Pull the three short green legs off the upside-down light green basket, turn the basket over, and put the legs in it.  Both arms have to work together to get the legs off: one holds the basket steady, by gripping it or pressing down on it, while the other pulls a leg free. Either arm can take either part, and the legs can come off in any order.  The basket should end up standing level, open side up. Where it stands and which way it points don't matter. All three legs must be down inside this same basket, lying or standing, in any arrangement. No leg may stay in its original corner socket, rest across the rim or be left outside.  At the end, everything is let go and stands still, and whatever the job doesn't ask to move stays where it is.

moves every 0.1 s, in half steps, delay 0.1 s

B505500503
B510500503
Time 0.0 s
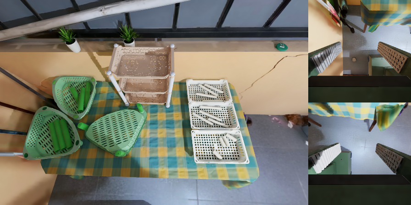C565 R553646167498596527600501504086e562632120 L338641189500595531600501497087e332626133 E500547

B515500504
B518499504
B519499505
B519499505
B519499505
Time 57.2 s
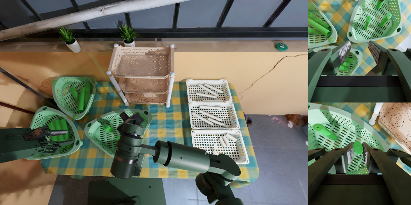C565 R459660299473591532576500565021e547610245 L402636277527593526570500429049e348612217 E500547

R502520498
R500510498
hold
hold
hold
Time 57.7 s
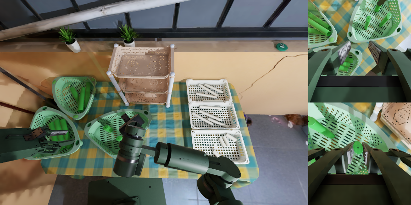C565 R460663299473591532576500565021e548611243 L402636277527593526570500428049e348612217 E500547

R500500500500500500528
R500500500500500500528
R500500500500500500522
R500500500500500500506
hold
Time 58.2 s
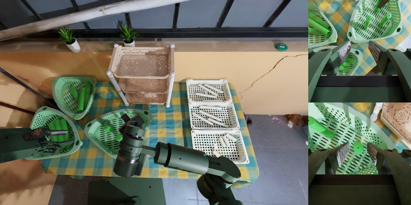C565 R460663299473591532576500565047e548611244 L402636277527593526570500428049e348612217 E500547

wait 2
R500484500
R500468500
R502436500
R506410499
R540422492
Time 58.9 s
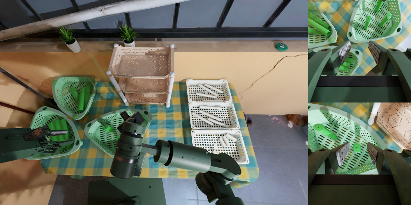C565 R462650298474591531577500564047e550608245 L402636277527593526570500428049e348612217 E500547

R573440482e537506493
R598456478e555516482
R607464475
R592470479
R577478483
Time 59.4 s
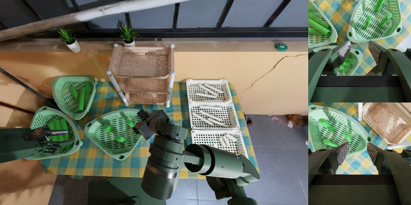C565 R486638292473591532576500565047e561608244 L402636277527593526570500428049e348612217 E500547

R550486489
R529492494
R512496498
hold
hold
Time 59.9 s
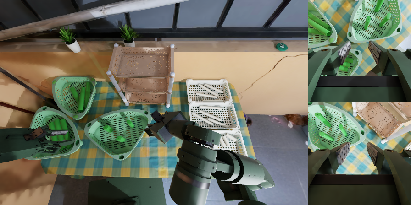C565 R494636290473591532577500564047e568608241 L402636277527593526570500428049e348612217 E500547

hold
hold
hold
hold
hold
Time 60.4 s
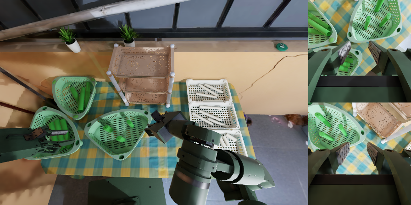C565 R494636290473591532576500564047e568608241 L402636277527593526570500428049e348612217 E500547

hold
hold
hold
hold
hold
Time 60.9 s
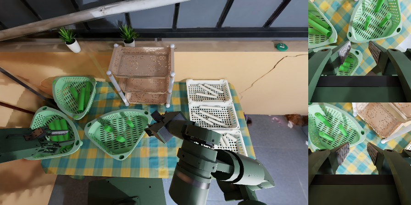C565 R494636290473591532576500564047e568608241 L402636277527593526570500428049e348612217 E500547

hold
hold
hold
hold
hold
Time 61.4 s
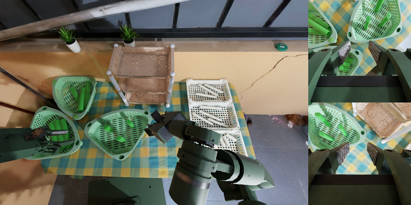C565 R494636290473591532576500564047e568608241 L402636277527593526570500428049e348612217 E500547

done
